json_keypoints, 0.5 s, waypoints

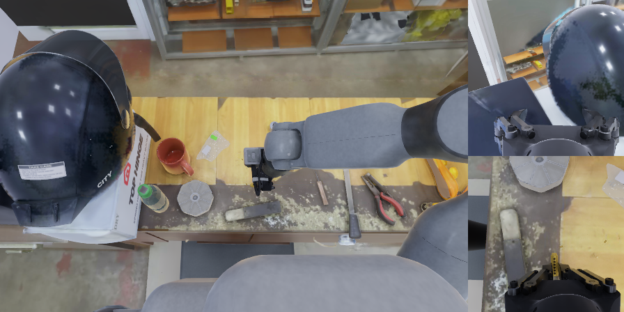R 338 -55 50, -3 13 -99, 100 5 -2, 12. L 301 570 370, 72 -40 -57, -48 -88 0, 89. Camera 112 17 926, 34 0 -94, -1 -100 0
{"right": {"points": [340.8, -70.7, 168.9, 321.8, -55.5, 50.3, 353.4, -53.8, 49.7]}, "left": {"points": [214.7, 617.7, 438.8, 274.6, 522.1, 370.4, 327.5, 617.9, 370.5]}}

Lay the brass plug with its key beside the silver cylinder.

{"right": {"points": [517.2, -192.4, 171.6, 500.6, -182.0, 52.8, 518.3, -172.7, 52.8]}}
